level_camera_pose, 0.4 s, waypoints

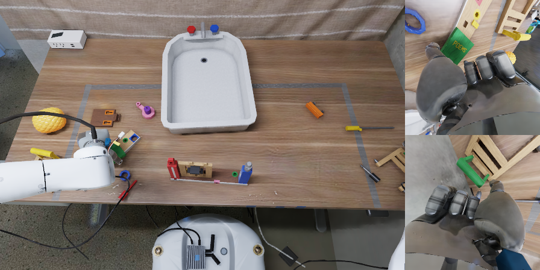R 673 779 366, 12 97 -22, -87 0 -50, 34, tips -50 -140 234, -48 -184 234, -20 -142 134, 1 -143 131, 21 -149 123. L -319 804 341, -18 97 -17, -63 1 78, 79, tips -76 122 220, -77 216 219, -32 149 122, -11 150 120, 9 156 112. Camera 845, -1 89 46, 100 1 0
R668695341512597478413500450034t500500500i500500500m500500500r500500500l500500500 L420701335482597483437501578079t500500500i500500500m500500500r500500500l500500500

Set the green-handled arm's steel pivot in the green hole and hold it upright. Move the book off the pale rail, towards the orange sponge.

R669698339512597478413499450034 L419704335481597484436500577082
